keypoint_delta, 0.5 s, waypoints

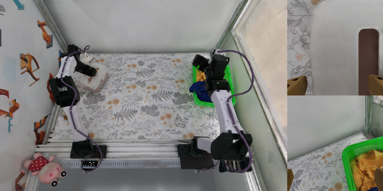R 338 636 573, 14 36 92, 93 26 -25, 93. L -373 861 672, 15 93 33, 92 -1 -39, 71. Camera 952, 0 87 49, 100 -1 0

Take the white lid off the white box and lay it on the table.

R500500500 L498503501494501501501500496
